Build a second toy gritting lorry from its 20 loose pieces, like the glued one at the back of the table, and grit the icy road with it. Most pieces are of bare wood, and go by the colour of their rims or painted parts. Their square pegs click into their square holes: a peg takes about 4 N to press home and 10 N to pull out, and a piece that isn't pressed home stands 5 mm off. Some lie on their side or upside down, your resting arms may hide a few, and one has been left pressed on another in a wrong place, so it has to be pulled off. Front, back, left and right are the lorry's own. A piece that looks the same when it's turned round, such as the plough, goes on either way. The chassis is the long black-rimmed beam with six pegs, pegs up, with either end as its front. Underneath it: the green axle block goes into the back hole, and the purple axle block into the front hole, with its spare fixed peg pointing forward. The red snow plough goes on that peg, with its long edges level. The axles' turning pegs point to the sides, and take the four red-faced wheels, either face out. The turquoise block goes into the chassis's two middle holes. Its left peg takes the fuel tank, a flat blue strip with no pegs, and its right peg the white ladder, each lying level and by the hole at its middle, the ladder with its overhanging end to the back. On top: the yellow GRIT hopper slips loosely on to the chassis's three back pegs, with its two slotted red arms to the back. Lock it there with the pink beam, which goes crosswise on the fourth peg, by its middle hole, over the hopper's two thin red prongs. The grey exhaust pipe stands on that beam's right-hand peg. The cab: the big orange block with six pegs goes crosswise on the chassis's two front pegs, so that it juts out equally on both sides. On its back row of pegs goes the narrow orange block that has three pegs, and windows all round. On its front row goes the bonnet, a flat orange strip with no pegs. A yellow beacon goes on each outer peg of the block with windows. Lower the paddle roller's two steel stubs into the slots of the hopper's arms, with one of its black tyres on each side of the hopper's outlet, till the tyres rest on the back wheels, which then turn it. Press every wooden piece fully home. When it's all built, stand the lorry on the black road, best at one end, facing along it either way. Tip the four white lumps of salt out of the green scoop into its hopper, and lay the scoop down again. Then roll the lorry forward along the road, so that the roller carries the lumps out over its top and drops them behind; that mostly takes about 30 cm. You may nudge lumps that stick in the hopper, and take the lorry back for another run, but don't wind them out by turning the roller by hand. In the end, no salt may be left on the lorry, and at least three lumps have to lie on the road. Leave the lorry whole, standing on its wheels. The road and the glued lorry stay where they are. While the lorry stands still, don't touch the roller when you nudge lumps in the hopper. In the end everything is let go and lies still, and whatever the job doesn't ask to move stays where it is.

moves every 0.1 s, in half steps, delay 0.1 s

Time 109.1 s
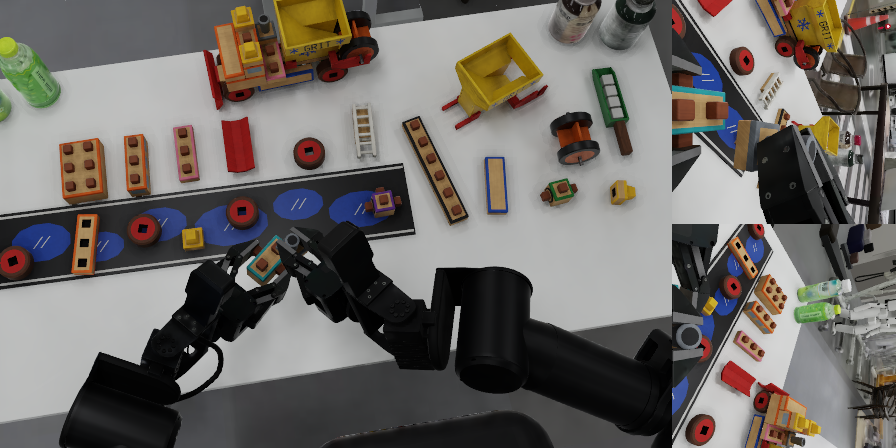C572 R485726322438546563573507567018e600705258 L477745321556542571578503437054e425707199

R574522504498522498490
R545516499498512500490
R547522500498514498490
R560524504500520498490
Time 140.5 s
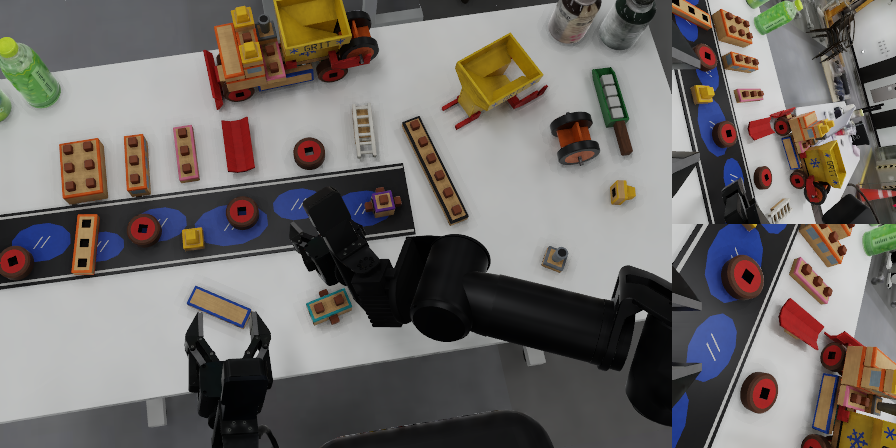C572 R490761343460564565585500553040e589697277 L464734299483535592597525508063e432700173

R547496558500528500500 L543508495512498504500
R544496556500526500500 L541508495510498504500
R544500556500528500500e485510491 L541506497510498504500
R545502558500530500500e481510493 L543504497510498504500
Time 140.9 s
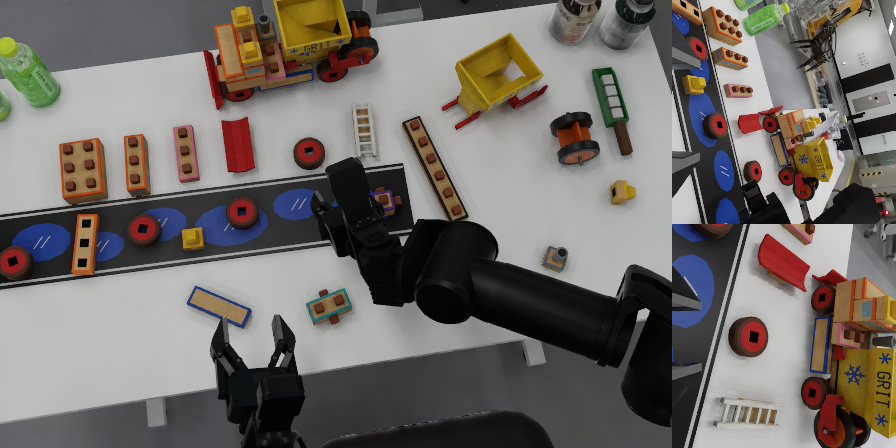C572 R499760354473564572594500535040e588698277 L472735298480527594595528512063e437703174

R542506552500528502500 L541506497510498504500
R525504531500516500500 L525504498
R520512524498512500505 L518504499504500501500
R520514526500512500505 L518500499506498501500
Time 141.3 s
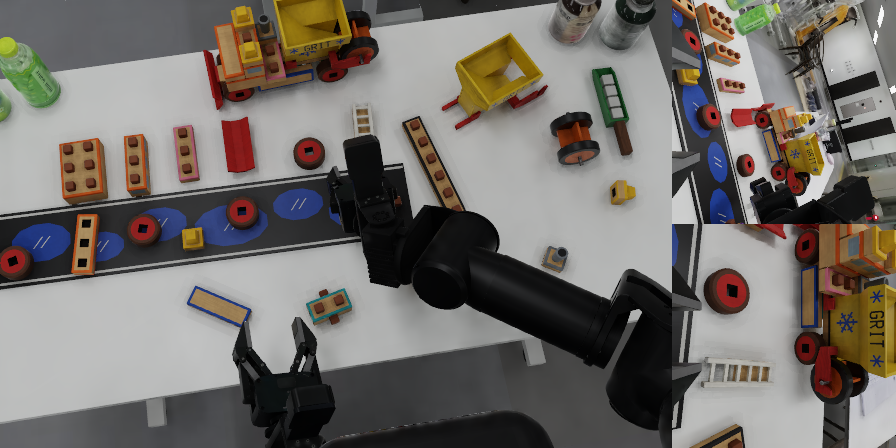C572 R504762361483564574597500523041e584699276 L477736297478522595594530515063e440705176

R524514528500512500500 L520502499504500501500
R516512523500510500500 L516500499504500501500
R515508521500510500500 L512498500
R512504516500508500500 L512502500502500500500
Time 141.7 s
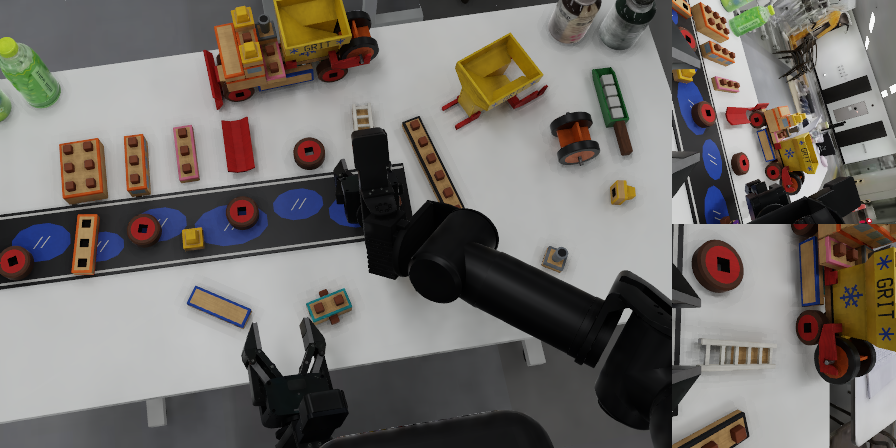C572 R508765365488565575599500516044e582699276 L480736297478519596594530516063e442706176

R512502516502506500500 L510500500504500503500
R512504516502506500500 L510500500
R510504514500506500500 L510500500502498500500
R510502514500506500500 L508498499
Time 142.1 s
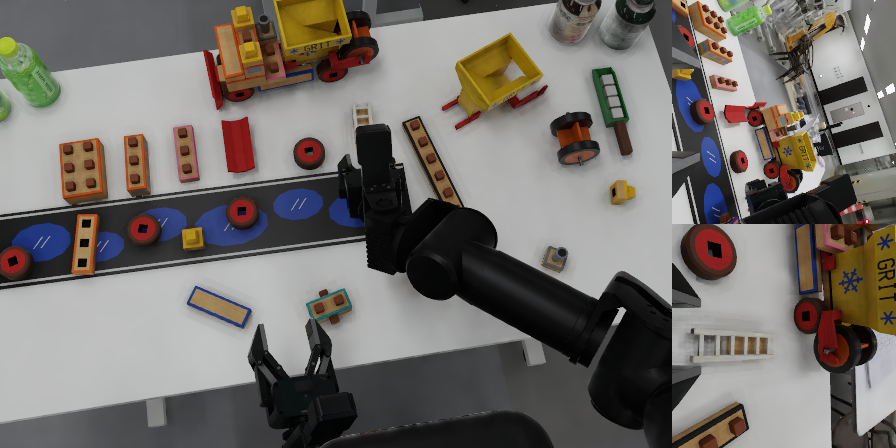C572 R509766368491565576599500512044e580700276 L482736297477517596593531517063e443706177

R506500511 L506498499
R505498507
R503496505
R503496505
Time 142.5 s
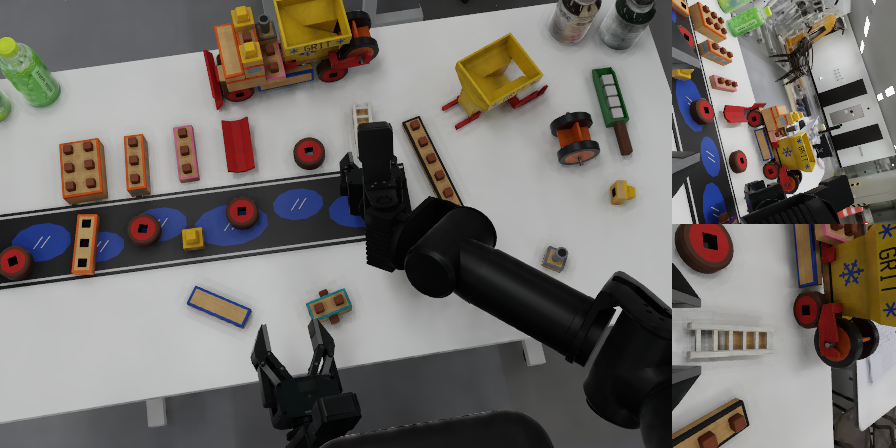C572 R510766368492565576599500511044e579700277 L482736297477517596593531517063e444706177

R501496504
R503496505
R501498504
hold
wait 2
